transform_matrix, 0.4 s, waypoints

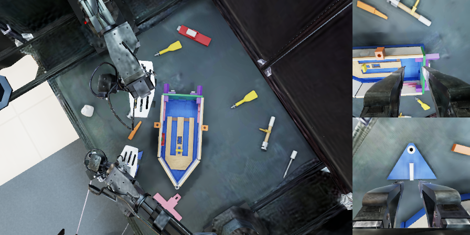R -190 -56 66, -1 2 -100, 75 67 1, 23. L -9 98 193, 0 0 -100, 58 81 0, 24. Camera -4 -55 863, 5 8 -100, 85 -52 0
right matrix: -0.666 0.746 -0.007 -0.190 0.746 0.666 0.018 -0.056 0.018 0.007 -1.000 0.066; gripper: 0.023
left matrix: -0.811 0.584 0.000 -0.009 0.584 0.811 0.002 0.098 0.001 0.001 -1.000 0.193; gripper: 0.024

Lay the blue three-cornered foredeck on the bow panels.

right matrix: -0.675 0.738 0.001 -0.196 0.738 0.675 -0.004 -0.049 -0.003 -0.002 -1.000 0.064; gripper: 0.024
left matrix: -0.811 0.585 0.001 -0.009 0.585 0.811 0.003 0.098 0.002 0.003 -1.000 0.193
